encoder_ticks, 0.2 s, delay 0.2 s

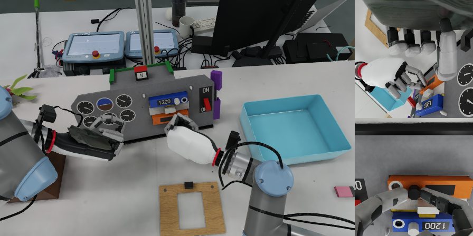R joints 30 -63 91 -174 -81 147, 646 -78 98, 93 12 -34, -13 99 -1, 17, tips -8 90 233, -5 129 225, -24 81 150, -42 83 144, -64 89 139. L joints -47 -128 -99 38 134 266, 606 104 174, 74 -66 -13, -40 -27 -88, 0, tips 8 117 216, 3 130 219, 19 91 151, 38 92 152, 53 88 140. Camera 216 -44 794, 53 -4 -85, -6 -100 1
2387,1335,3086,72,1124,3725,17,-8,90,233,-5,129,225,-24,81,150,-42,83,144,-64,89,139,1517,588,918,2485,3568,5072,0,8,117,216,3,130,219,19,91,151,38,92,152,53,88,140

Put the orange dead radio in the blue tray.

2366,1305,3140,49,1141,3713,0,-8,90,233,-5,129,225,-24,81,150,-42,83,144,-64,89,139,1517,588,918,2485,3568,5072,0,8,116,216,3,129,218,18,91,151,38,92,152,53,88,140
